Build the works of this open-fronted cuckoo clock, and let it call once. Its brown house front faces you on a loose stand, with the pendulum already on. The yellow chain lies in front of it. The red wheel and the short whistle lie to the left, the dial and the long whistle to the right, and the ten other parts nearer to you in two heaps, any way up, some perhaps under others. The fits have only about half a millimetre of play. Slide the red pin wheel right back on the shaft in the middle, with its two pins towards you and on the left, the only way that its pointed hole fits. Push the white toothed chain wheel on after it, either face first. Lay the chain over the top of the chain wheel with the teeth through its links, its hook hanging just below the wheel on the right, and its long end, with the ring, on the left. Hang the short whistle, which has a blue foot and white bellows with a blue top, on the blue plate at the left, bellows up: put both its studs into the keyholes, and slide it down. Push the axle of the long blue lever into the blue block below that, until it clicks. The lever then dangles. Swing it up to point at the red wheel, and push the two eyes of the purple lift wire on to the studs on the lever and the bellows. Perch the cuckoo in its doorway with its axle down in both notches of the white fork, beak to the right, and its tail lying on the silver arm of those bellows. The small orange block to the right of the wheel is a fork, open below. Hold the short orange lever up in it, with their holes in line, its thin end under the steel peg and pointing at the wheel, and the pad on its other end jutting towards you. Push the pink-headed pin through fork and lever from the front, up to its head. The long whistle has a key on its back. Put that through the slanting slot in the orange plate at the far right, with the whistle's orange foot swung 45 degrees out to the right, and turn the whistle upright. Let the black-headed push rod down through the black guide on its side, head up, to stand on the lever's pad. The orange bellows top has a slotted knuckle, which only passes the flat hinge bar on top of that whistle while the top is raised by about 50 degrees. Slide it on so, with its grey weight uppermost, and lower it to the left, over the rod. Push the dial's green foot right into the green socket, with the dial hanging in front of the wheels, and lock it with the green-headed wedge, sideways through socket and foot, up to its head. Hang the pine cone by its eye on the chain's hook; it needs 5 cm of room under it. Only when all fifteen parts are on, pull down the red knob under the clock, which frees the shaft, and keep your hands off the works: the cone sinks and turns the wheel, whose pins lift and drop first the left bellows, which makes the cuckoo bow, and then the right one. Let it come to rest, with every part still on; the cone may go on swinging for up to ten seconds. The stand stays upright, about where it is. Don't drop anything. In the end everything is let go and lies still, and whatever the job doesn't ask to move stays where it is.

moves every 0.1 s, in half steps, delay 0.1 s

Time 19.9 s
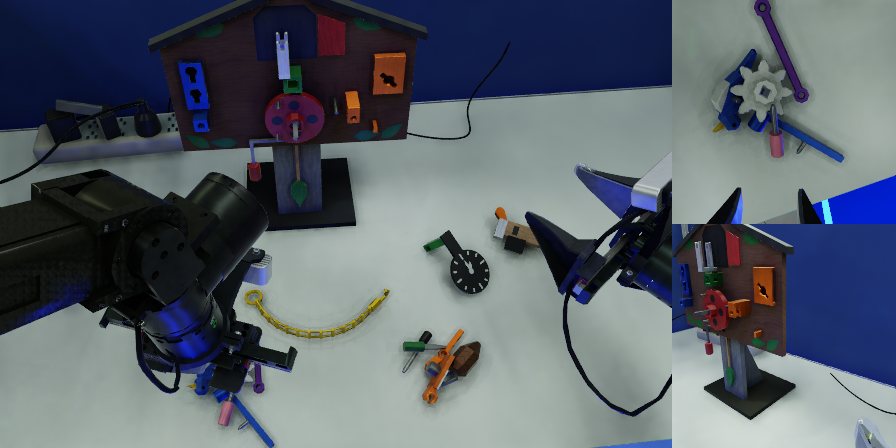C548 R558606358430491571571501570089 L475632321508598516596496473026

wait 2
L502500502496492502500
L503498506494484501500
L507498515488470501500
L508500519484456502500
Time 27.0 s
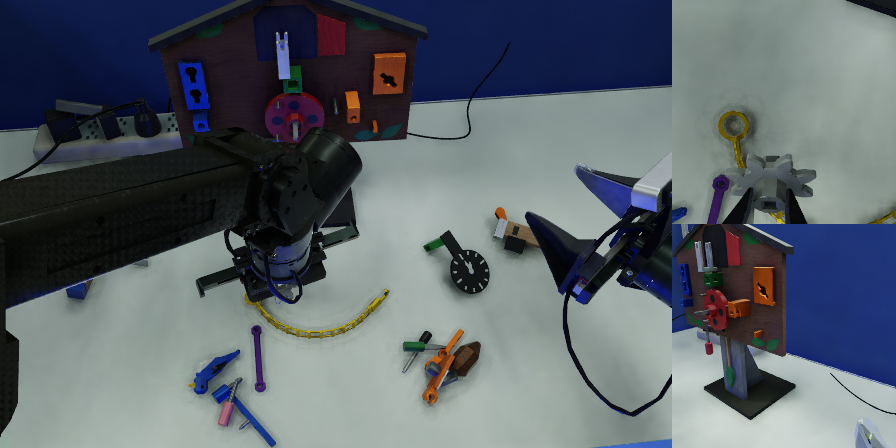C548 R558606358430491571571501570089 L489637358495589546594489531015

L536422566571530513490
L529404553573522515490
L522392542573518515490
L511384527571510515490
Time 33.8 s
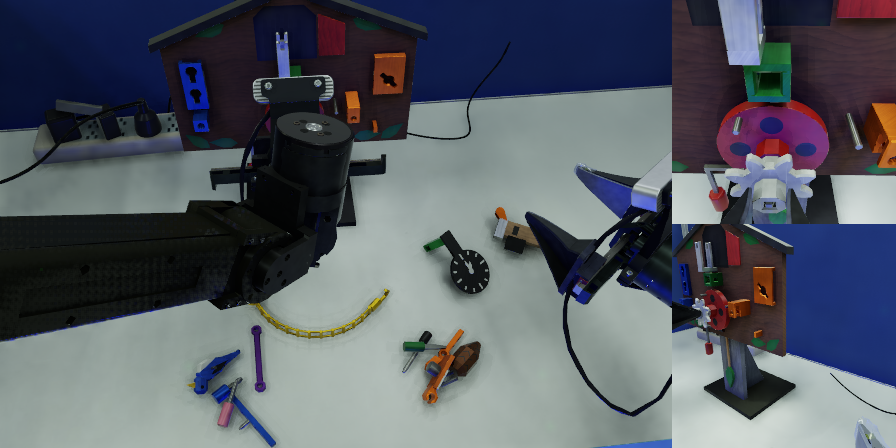C548 R558606358430491571571501570089 L492606380495526596600497506024

L496502498
hold
hold
hold
hold
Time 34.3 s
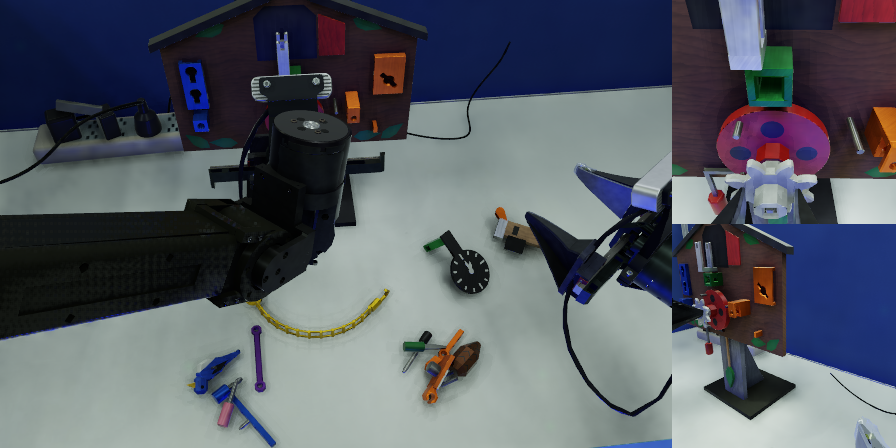C548 R558606358430491571571501570089 L492606380494526596600497506023

hold
hold
hold
hold
R495508512498500496460 L500498498
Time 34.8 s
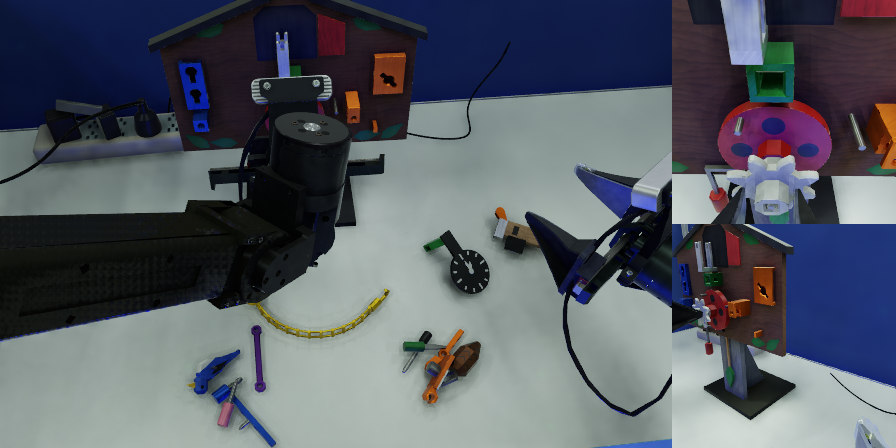C548 R558606358430491571571501570089 L492607380494526596600498507023

R490514523497502492460 L501498494
R475534544492504481460 L500494482
R468550559491506471465 L499490474
R456570562486504456478 L482486464504506498500
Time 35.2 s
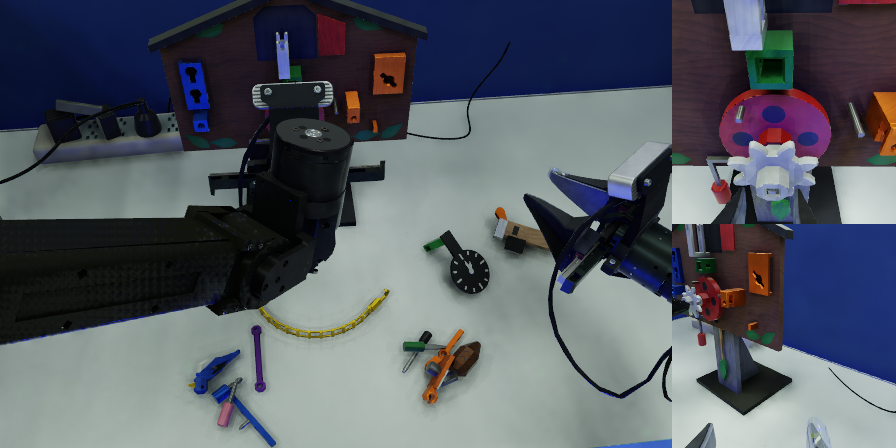C548 R554610365430500571571496570029 L492607377494527596600498506023

R444582559483500446492 L464490458506512497500
R439588542484494440500 L440490458513520495500
R439590524484490436500 L422490458519528494500
R443582504487482434500 L406490456523532494500
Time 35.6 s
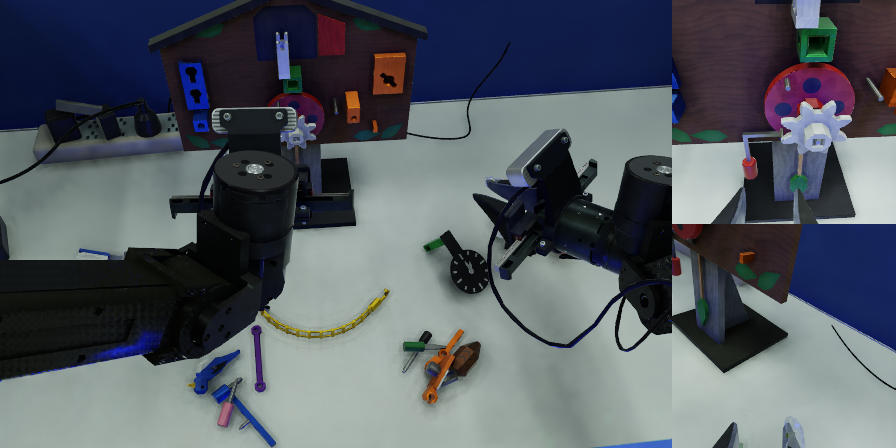C548 R541624374433531567564479574021 L480607367505522597600496496023

R448574495487478434500 L406488454527536495500
R451564489489472435500 L412488453527538495500
R455558487488468437500 L418488452527538495500
R459548490490464439500 L424488452527538495500
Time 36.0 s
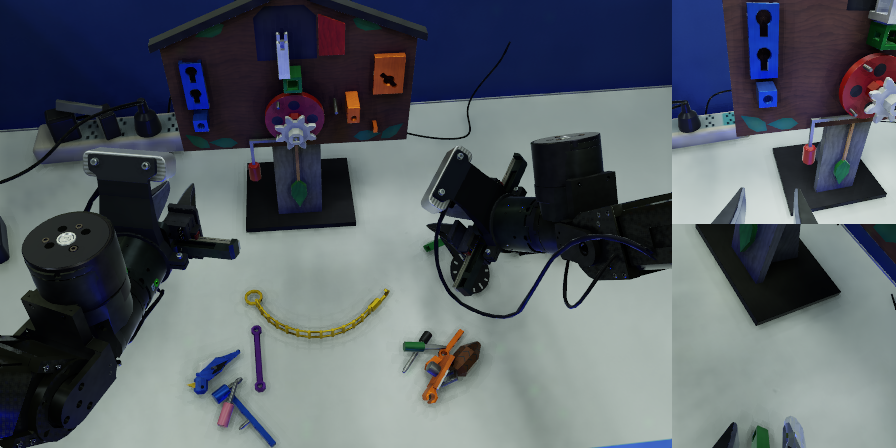C548 R529634374440561553538463585021 L459608358524508597597494477023

R463542490490462441500 L428488453524536496500
R467534485490458443500 L432486455524536496500
R470528477490456445500 L434486455522534496500
R475522467487452446500 L444494456518532498500
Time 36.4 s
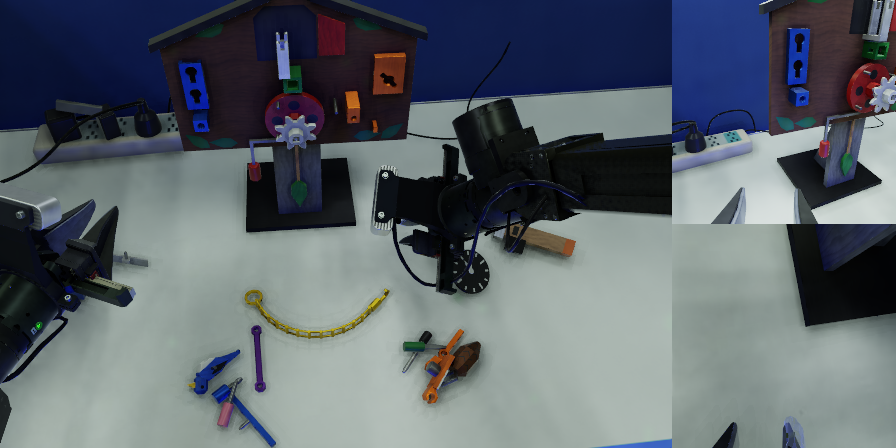C548 R521639374454582536501460592021 L442607350541494591591496458023

R478516462487450448500 L452498457514528499500
R484510456485448452500 L469498467510522499500
R489506453485448452500 L483500474506516501500
R495500447485446454500 L495500485504510500500
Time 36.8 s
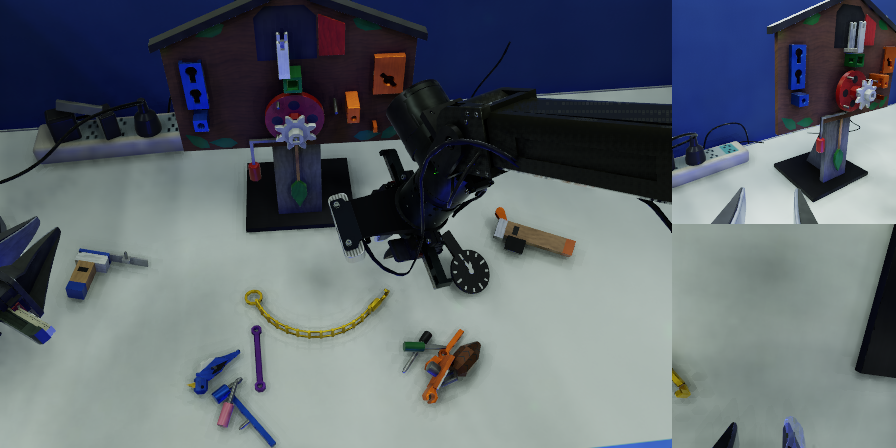C548 R515641368472594517461472588021 L434607344553487584585499447023

R500496444484446456500 L501502494
R504492444484450460500
R507488448484454464500
R510490459487466473500
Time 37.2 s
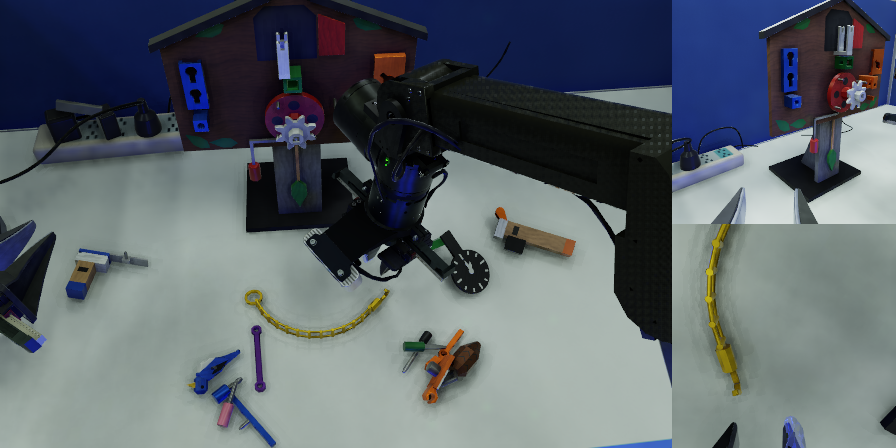C548 R513639360492600504431491572021 L434607343554486583584500446023

R513492469488476481500
R510496481491486489500
R509498489495494493500
R507500491
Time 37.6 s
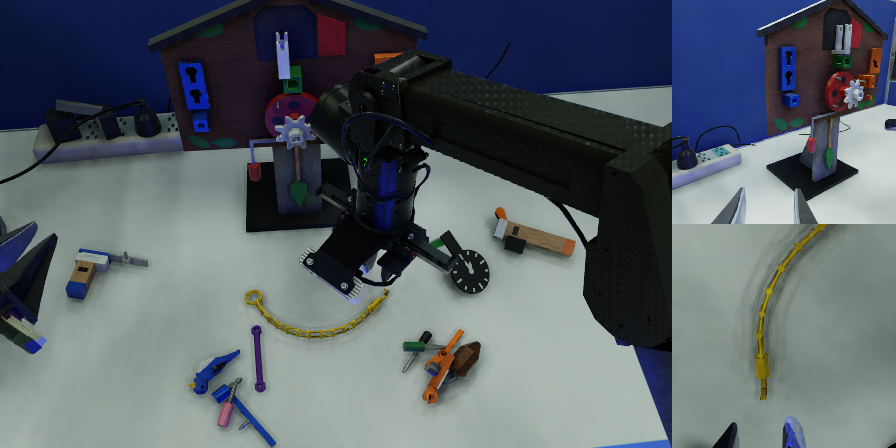C548 R513638357499600499423499564021 L434607343555486583583500445023

R507498493
R507498493
R505498492
R505498494
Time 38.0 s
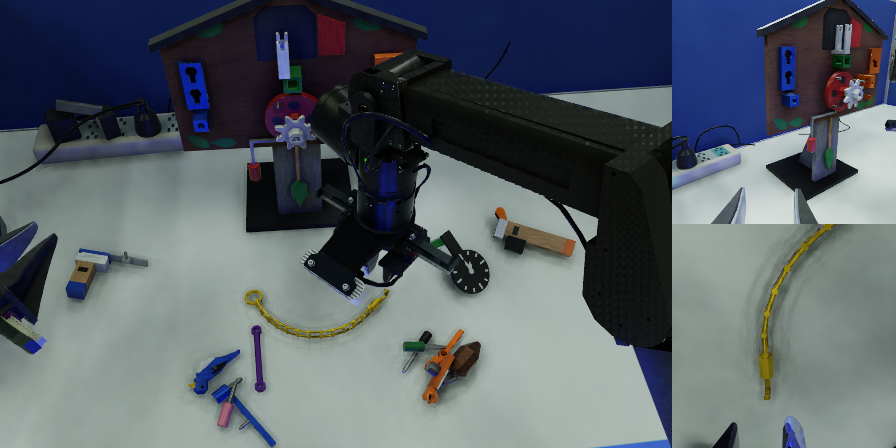C548 R513638357500600499423501564021 L434607343555486583583500445023

R502498496
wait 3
R498508500
R498518502
R496534502
